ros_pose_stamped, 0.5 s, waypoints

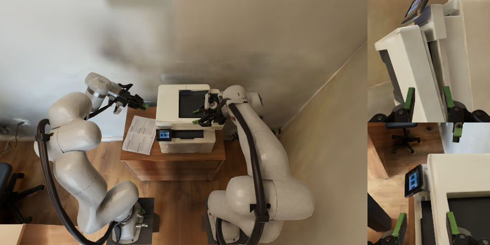R 439 -102 437, 6 82 -57, 100 -7 0, 55. L 559 191 352, -22 -82 -52, 13 51 -85, 41. Camera -85 -31 1348, 48 -1 -88, 0 -100 1
right_pose: {position: {x: 0.4388, y: -0.1016, z: 0.4372}, orientation: {x: -0.650, y: -0.604, z: -0.337, w: 0.315}}
right_gripper: {position: 0.0551}
left_pose: {position: {x: 0.5587, y: 0.1912, z: 0.3517}, orientation: {x: -0.111, y: -0.866, z: 0.484, w: 0.064}}
left_gripper: {position: 0.0408}

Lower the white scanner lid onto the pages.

right_pose: {position: {x: 0.4368, y: -0.1017, z: 0.4374}, orientation: {x: -0.648, y: -0.605, z: -0.337, w: 0.317}}
right_gripper: {position: 0.0554}
left_pose: {position: {x: 0.5587, y: 0.1911, z: 0.3515}, orientation: {x: -0.111, y: -0.866, z: 0.483, w: 0.063}}
left_gripper: {position: 0.0401}
